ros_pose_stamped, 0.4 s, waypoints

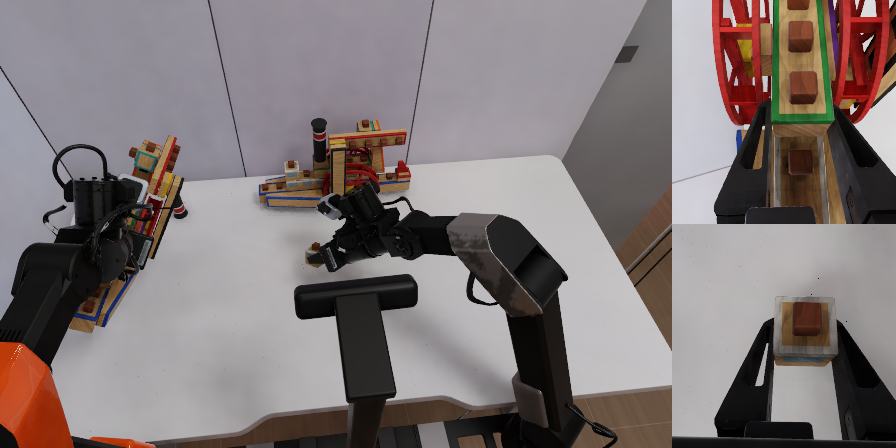R 348 25 71, 31 67 -68, 65 -67 -36, 31. L 312 344 235, 71 26 -66, -12 -87 -48, 31. Camera -175 45 830, 62 -7 -78, -11 -99 0
right_pose: {position: {x: 0.3479, y: 0.0249, z: 0.0712}, orientation: {x: -0.872, y: -0.280, z: -0.272, w: 0.296}}
right_gripper: {position: 0.0313}
left_pose: {position: {x: 0.3117, y: 0.3439, z: 0.2346}, orientation: {x: -0.897, y: 0.151, z: -0.360, w: 0.205}}
left_gripper: {position: 0.0314}

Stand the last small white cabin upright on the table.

right_pose: {position: {x: 0.3124, y: 0.1489, z: 0.0551}, orientation: {x: -0.744, y: -0.471, z: -0.366, w: 0.301}}
right_gripper: {position: 0.0000}
left_pose: {position: {x: 0.3114, y: 0.3446, z: 0.2348}, orientation: {x: -0.897, y: 0.152, z: -0.361, w: 0.207}}
left_gripper: {position: 0.0000}
